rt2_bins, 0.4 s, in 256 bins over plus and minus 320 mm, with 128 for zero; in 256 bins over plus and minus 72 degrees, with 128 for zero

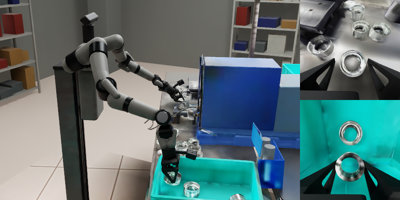R 461 -507 80, 19 -3 -98, -3 -100 3, 68. L 475 558 36, 76 20 -62, 25 -97 0, 89. Camera 499 -1749 869, -10 93 -34, 99 11 0

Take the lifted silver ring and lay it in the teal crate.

0 128 128 120 128 128 128 113 128 128 125 128 128 128 0
